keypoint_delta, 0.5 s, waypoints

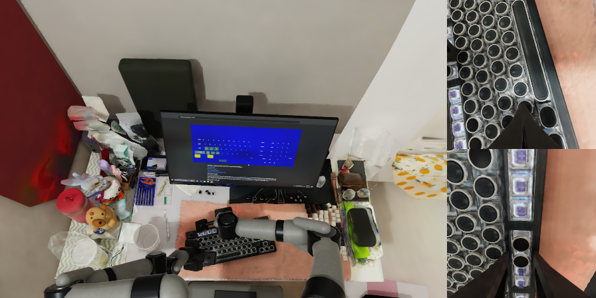R -11 1197 316, 0 100 0, -19 0 98, 24. L -80 1194 218, 59 78 20, -4 27 -96, 0. Camera 1241, -1 87 49, 100 2 0

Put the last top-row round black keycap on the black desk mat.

R499497500495500514501501485 L499504498498502496498503497
